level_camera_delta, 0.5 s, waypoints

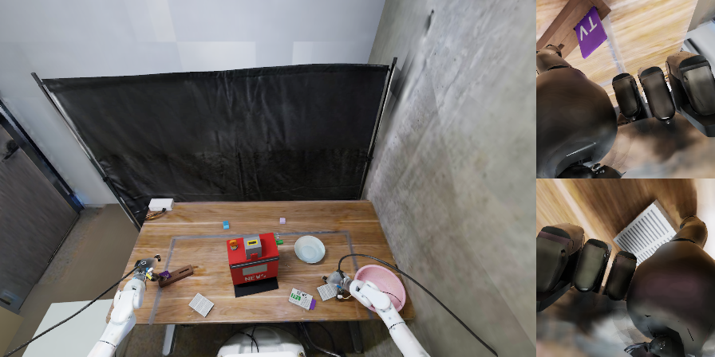R 340 1324 528, 2 100 -3, 36 -4 -93, 85, tips -8 -110 247, -8 -211 247, 13 -140 144, 30 -147 140, 45 -146 122. L -515 1199 564, 3 98 20, -51 -16 84, 85, tips -52 111 240, -53 210 241, -17 145 148, 0 151 137, 18 158 128. Camera 1340, 0 71 71, 100 -1 0

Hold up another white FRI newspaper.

R501501500500499500459t505489500i504511500 L502526508503501501458t509521500i510477499
